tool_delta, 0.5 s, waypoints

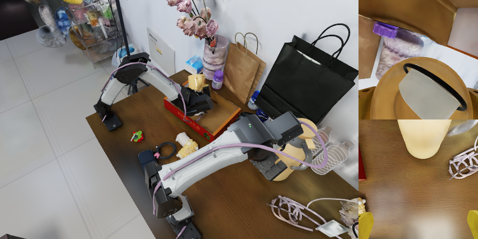R 246 601 297, 36 89 27, 57 2 -82, 94. L 92 787 768, 25 19 95, -92 35 18, 82. Camera 909, 0 81 59, 100 0 0

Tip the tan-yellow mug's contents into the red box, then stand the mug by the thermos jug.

R500500500 L499504496495486532485
